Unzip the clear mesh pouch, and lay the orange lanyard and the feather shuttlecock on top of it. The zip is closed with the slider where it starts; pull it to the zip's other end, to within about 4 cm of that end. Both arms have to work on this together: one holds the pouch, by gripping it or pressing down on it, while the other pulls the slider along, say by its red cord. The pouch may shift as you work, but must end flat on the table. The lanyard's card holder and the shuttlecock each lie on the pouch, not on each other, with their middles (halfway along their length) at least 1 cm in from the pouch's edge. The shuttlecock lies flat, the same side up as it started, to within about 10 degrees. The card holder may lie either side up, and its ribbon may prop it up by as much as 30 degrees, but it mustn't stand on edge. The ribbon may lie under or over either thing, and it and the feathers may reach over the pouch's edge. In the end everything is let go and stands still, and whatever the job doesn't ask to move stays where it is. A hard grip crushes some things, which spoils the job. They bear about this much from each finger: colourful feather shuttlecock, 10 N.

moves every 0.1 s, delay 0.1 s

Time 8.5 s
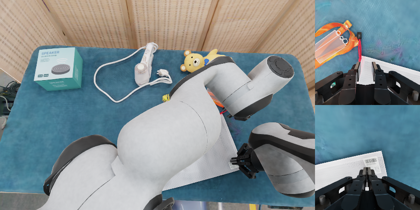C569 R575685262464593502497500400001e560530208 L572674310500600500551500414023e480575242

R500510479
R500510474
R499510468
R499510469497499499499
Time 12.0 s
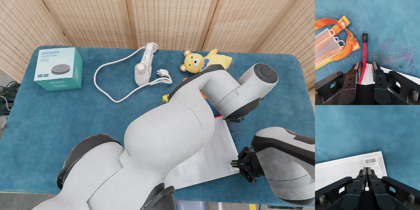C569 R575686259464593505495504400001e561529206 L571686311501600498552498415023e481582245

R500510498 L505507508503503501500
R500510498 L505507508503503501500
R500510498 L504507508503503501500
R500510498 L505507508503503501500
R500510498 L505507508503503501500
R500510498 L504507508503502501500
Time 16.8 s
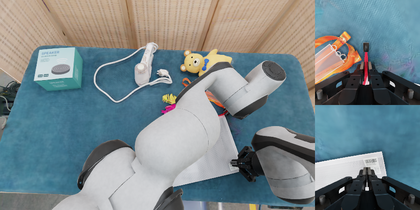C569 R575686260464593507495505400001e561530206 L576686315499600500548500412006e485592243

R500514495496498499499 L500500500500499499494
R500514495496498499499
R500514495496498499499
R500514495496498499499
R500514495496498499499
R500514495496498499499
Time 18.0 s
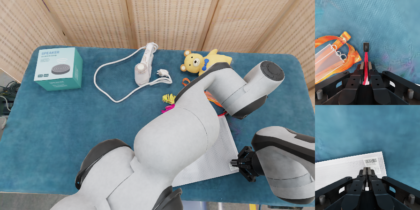C569 R575686260464593507495505400001e561530206 L576686315501600500548500412006e485590244

R501515495496498499499 L457497490
R501515494496499499499 L448497486
R501515494496499499499 L443497484
R501515493496499499499 L440497482
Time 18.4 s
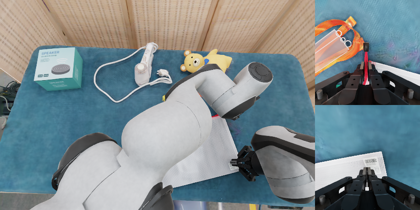C569 R575686260464593507495506400001e560530206 L568686314502600500549499413006e479579245

R501515493496499499499 L439497482500502503494
R502515493496499499499 L439497481500502503494
R502515493496499499499 L440497481500502503494
R502515493496499499499 L441497481500503503494
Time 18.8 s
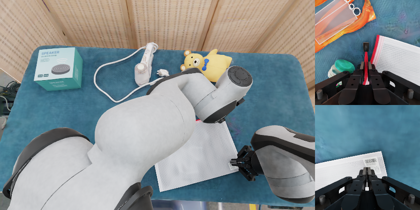C569 R575686261464593507495506400001e560530206 L553686310502600500551499414006e471567244

R502515492496499499499 L442497481500504503494
R502515492496499499499 L443497482499504502494
R502515492496499499499 L443497482499504502494
R502515492496499499499 L444497483499504502494
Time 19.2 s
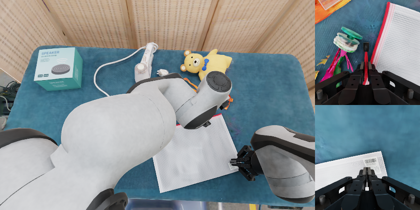C569 R574686261464593507496506400001e560530206 L538685307502600500552499414006e464557242

R502515492496499499499 L445497483500505502494
R502515492496499499499 L446497484500505502494
R502515492496499499499 L447497484500505502494
R502515492496499499499 L448497484500505502494
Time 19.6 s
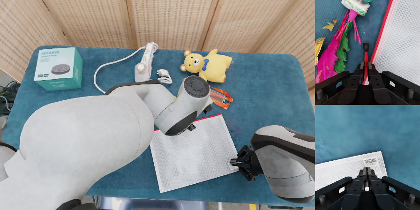C569 R574686261464593507495506400001e560530207 L523685303502600500552500414006e457550239

R502515492496499499499 L448497485499505502494
R502515492496499499499 L451497486499505502494
R502515492496499499499 L454497486499505502494
R502515492496499499499 L462497489500505501494
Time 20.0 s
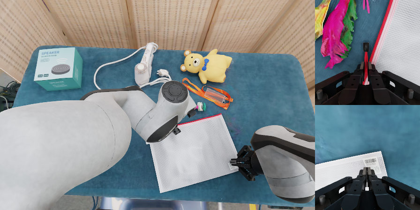C569 R574686261464593507495506400001e560530207 L509685299501600500552500414006e451544235

R502515492496499499499 L468497490500505501494
R502515492496499499499 L481497494500505501494
R502515492496499499499 L491497496499505501494
R502515492496499499499 L499497499499505501494
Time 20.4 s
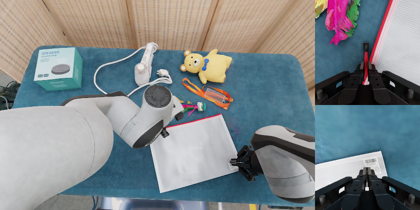C569 R574686261464593507495506400001e560530207 L499685296501600501552500415006e447541232

R502515492496499499499 L503497500499505501494
R502515492496499499499 L505497501499505501494
R502515492496499499499 L505497501499505501494
R502515492496499499499 L505497501499505501494
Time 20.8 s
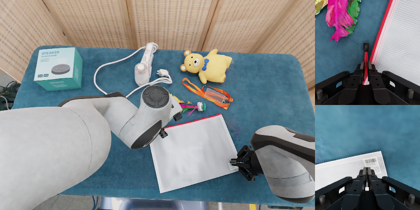C569 R574686261464593507495506400001e560530207 L498685296501600500552500415006e447541232

R502515492496499499499 L505497501499505501494
R502515492496499499499 L505497501500504501494
R502515492496499499499 L505497500
R502515492496499499499 L504498500
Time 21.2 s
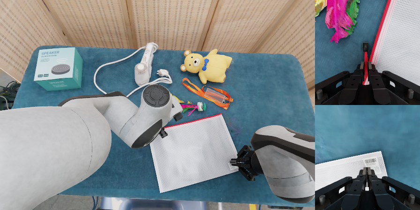C569 R574686261464593507495506400001e560530207 L498685297500600500550500413006e447541232

R502515492496499499499 L504499499
R502515492496499499499 L503500499
R502515492496499499499
R502515492496499499499
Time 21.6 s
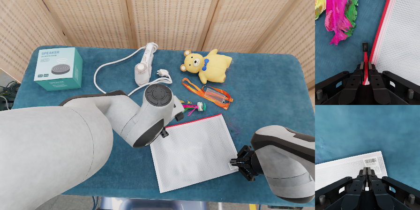C569 R574686261464593507495506400001e560530207 L499684297500600500548500413006e447541232

R502515492496499499499
R502515492496499499499
R502515492496499499499
R502515492496499499499
R502503493496499499540 L499501500500500500516
R502491493496499499540 L499501500500500500516
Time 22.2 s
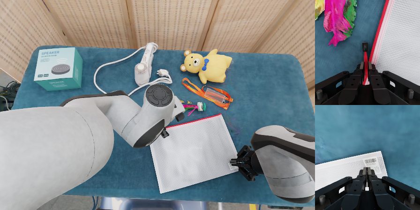C569 R574686261464593507495506400002e560529206 L499684296500600500548500412007e448541232

R498472502496499498540 L499501500500500500515
R493455511496500497540 L497501501500498500506
R481455534498500495533 L495489503
R469460552499500492524 L494477503500497500500
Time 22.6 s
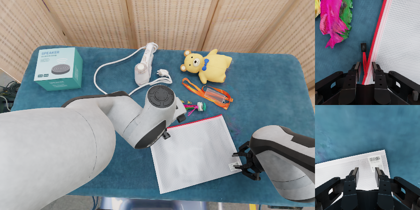C569 R576680263468595503498503400036e560528202 L500684296500600500546500411022e448540231

R462477565499500491515 L491456502
R460492571497499489505 L489437501
R464504574496499487500 L472431497
R469512576496500486500 L455432492
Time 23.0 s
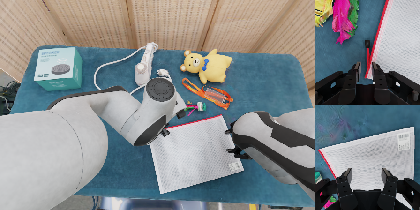C569 R565670281475597505499505400056e557527200 L498674297499600500547501412022e446536226

R472515579496500485500 L435449487
R474516581496500485500 L422464483
R476515578497500486500 L416477481
R476514574497500487500 L415482481
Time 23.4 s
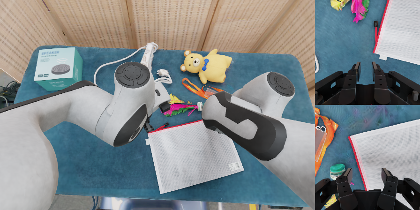C569 R555672303487599503501503400056e551533214 L482659296499600500547501412022e439528211

R482512560496501489500 L416483482
R487509548496501490500 L418482483
R496506530496501492500 L420481484
R502504517497501494500 L421481484
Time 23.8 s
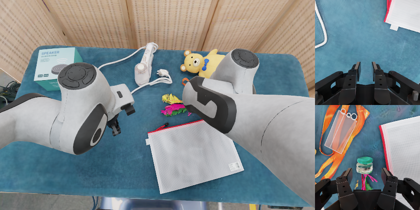C569 R548674319495600502502503400056e545540225 L459656293498600499547500412022e435525201

R506501508497502496500 L426482485
R507499503498502496500 L431483486
R507498501498502496500 L446486489
R506498500498502497500 L459488491
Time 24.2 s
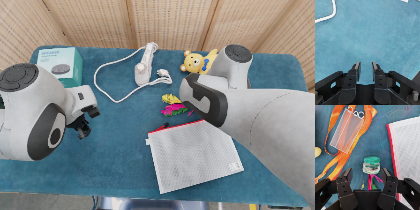C569 R547676323497600502502502400056e543543228 L433651289499600499547500412022e431524191

R504498500498501497500 L477492494
L489495496
L496497498
L498498498
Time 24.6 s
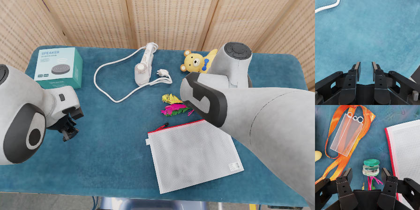C569 R548675323500600500501500400056e543543228 L425649288499600500548500412022e430524188

L498498499
L498498499
hold
hold
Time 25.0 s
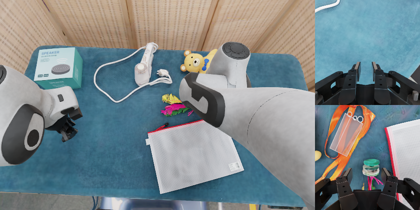C569 R548675323500600500501500400056e542543228 L425649287499600500548500412022e430524187

hold
hold
hold
hold
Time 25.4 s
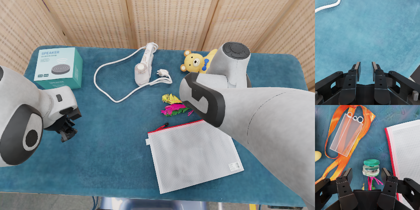C569 R548675323500600500501500400056e542543228 L425649287500600500548500412022e430524187

hold
R497508495
R494516491
R494525491
R494532493
R495532496
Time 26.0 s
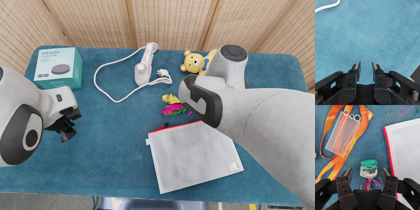C569 R548678321501600498502498400056e542544229 L425649287500600500548500412022e430524187

R496529499
R497520500503501502500
R497511501503501503500
R497505502503501503500
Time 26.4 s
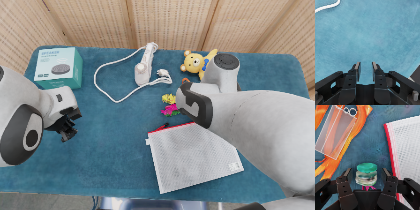C569 R548686320503600497502497400056e540547232 L425649287500600500548500412022e430524187

R497502502503501503500
R497501502503501503500
R497501502503501503500
R498502500502501503500
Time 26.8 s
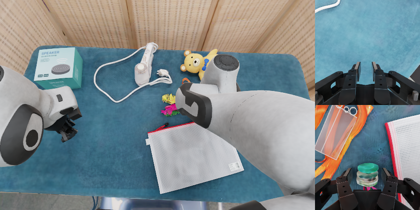C569 R547686321502600499501499400056e540548233 L425649287500600500548500412022e430524187

R499502499
R500501498
hold
R499499499
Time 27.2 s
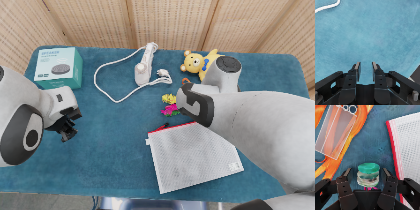C569 R547687321500600500501500400056e541548233 L425649287500600500548500412022e430524187

R499498499
R499498499
R499498499
R500498499
R500498499
R500498499500500500479
R500499499500500500479
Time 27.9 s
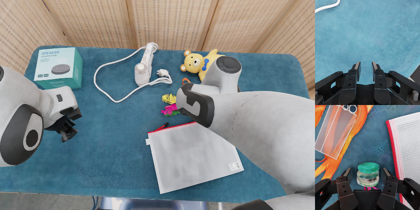C569 R547687321500600500501500400056e541548233 L425649287500600500548500412022e430524187

R500499499500500500482
R500500499500500499492
hold
hold
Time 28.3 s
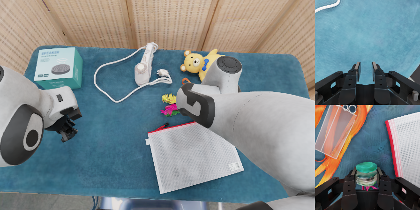C569 R547686321499600500501500400034e541547232 L425649287500600500548500412022e430524187

R500492500
R500483500
R500468498
R500455495
R500451485
R500452476
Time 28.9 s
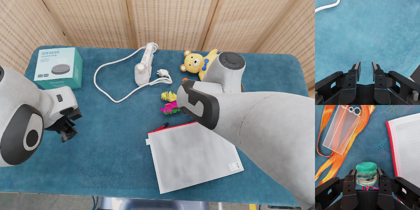C569 R546679321499600502502502400034e542544229 L425649287500600500548500412022e430524187

R499465469497501499500
R499477466497502498500
R501489473497502498500
R502495482497502498500
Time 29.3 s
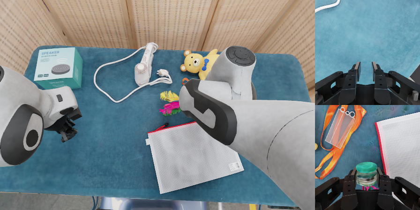C569 R545669317498600502503502400034e544537220 L425649287500600500548500412022e430524187

R503498490498502498500
R505499495498502497500
R505499498498502497500
R504498499499502497500
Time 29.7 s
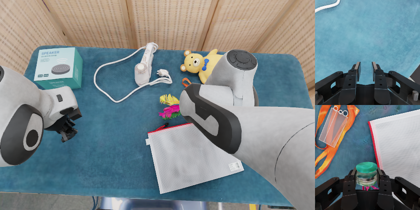C569 R545668312498600501503501400034e545535217 L425649287500600500548500412022e430524187

R503498499
R501498499
hold
hold
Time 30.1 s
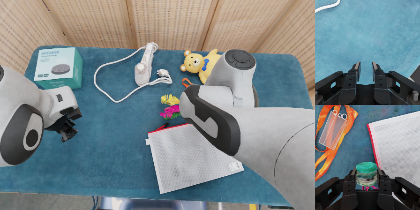C569 R545668312500600501501501400034e545535217 L425649287500600500548500412022e430524187

hold
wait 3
R497500490
R495500479
R489500457
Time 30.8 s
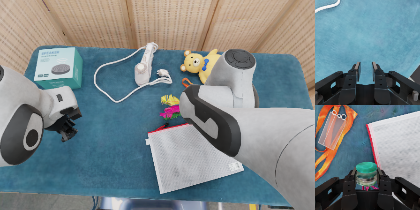C569 R545668311500600500501500400034e545535216 L425649287500600500548500412022e430524187

R485500440
R483502428
R483503423
R487510428503500502500
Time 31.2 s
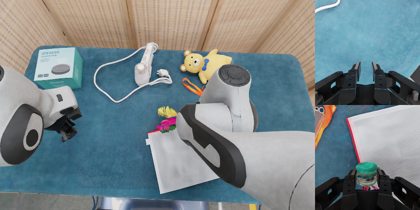C569 R541669296502600497501497400034e546531209 L425649287500600500548500412022e430524187

R492517436503500502500
R499527452503500502500
R504535465504500501500
R504533480503500501500
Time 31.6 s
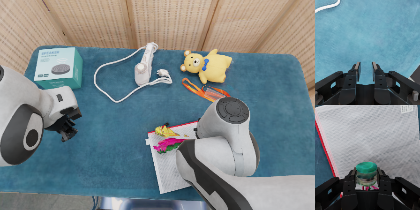C569 R539674278501600497501497400034e549528201 L425649287500600500548500412022e430524187

R502530489503500501500
R500526497
R500525502
R501519503
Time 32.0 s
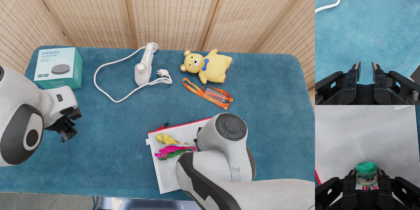C569 R540681273501600498500498400034e547529204 L425649287500600500548500412022e430524187

R502514504
R503510505
R503507506
R502506506
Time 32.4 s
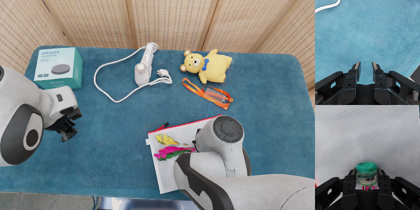C569 R540684273501600498500498400034e545530207 L425649287500600500548500412022e430524187

R502506506
R502505504
R502504503
R501502502
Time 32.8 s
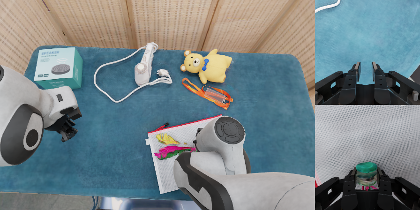C569 R540685274500600500501500400034e545530208 L425649287500600500548500412022e430524187

hold
hold
hold
hold
hold
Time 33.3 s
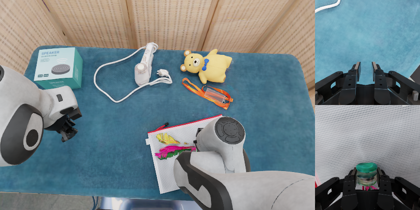C569 R540685274500600500502500400034e545531208 L425649287500600500548500412022e430524187

hold
hold
hold
R500500499500500500524
R500500499500500500524
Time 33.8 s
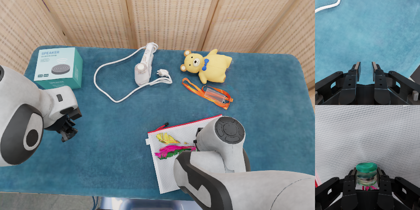C569 R540685274500600500502500400036e545531209 L425649287500600500548500412022e430524187

R500500499500500500521
R500500499500500500511
R500488499
R499476499
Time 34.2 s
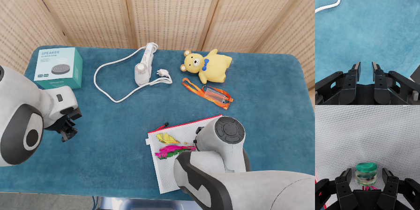C569 R540685274500600500502500400058e546530208 L425649287500600500548500412022e430524187

R501454502
R502434503
R513440522499507500500
R524453539500513501500
